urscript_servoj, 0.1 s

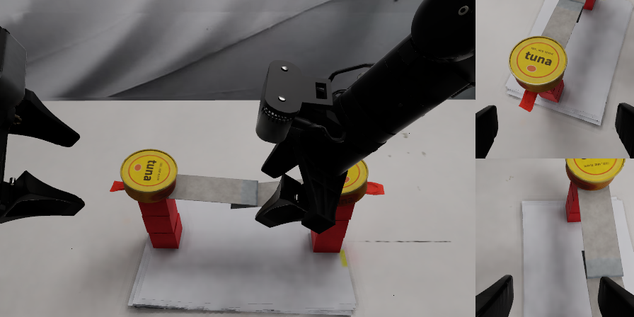R joints 28 89 -69 35 55 -71, 269 -35 195, 8 59 -81, 99 -13 0, 64. L joints 1 78 -57 -39 63 90, 282 189 226, 30 -55 -78, -93 -33 -13, 93. Camera 10 -13 488, 73 4 -69, 1 -100 -4
servoj([0.4893, 1.5609, -1.1972, 0.6182, 0.9541, -1.2351]) # right
rq_move(92) # right
servoj([0.0250, 1.3537, -0.9932, -0.6822, 1.1038, 1.5729]) # left
rq_move(17) # left

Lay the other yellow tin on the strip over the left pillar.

servoj([0.3825, 1.3320, -0.9958, 0.6359, 1.0537, -1.3176]) # right
rq_move(90) # right
servoj([0.0777, 1.2556, -0.9361, -0.6791, 1.1417, 1.5833]) # left
rq_move(15) # left
